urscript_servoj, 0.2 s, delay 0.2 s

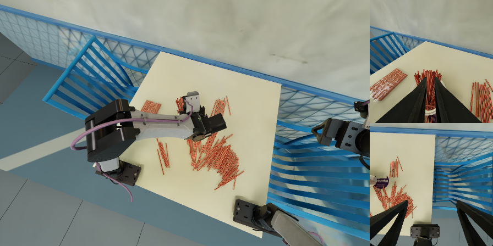R joints -12 75 91 -80 -5 -11, 275 -356 317, 46 -1 -89, 0 -100 1, 90. L joints -54 113 72 -33 -70 -72, 350 94 154, 82 47 -33, 49 -87 -2, 13. Camera 40 12 699, 36 11 -93, 29 -96 0
servoj([-0.2149, 1.3050, 1.5938, -1.3878, -0.0909, -0.1971]) # right
rq_move(0) # right
servoj([-0.9462, 1.9655, 1.2491, -0.5809, -1.2252, -1.2546]) # left
rq_move(218) # left

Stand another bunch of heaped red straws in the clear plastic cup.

servoj([-0.9901, 1.8772, 1.2429, -0.7644, -0.8775, -1.3124]) # left
rq_move(112) # left
